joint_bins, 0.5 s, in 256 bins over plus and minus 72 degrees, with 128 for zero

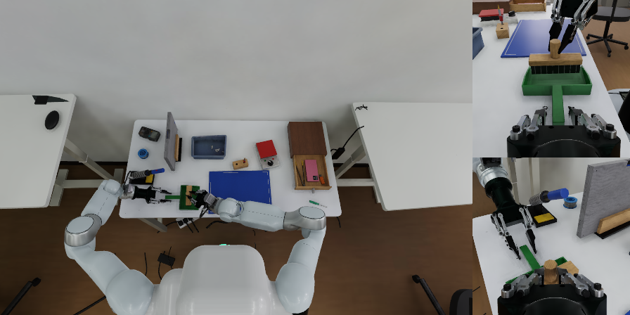R joints -12 63 -64 94 59 -16 15, 448 170 77, 41 71 -57, 86 -50 0, 21. L joints 5 -40 74 -43 -61 -40 69, 449 280 22, 0 -83 -55, -100 1 0, 33. Camera 77 -47 1375, 40 -2 -91, -3 -100 2

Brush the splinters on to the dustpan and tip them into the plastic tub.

124 129 130 125 124 129 127 127 128 128 127 128 129 128 128 121
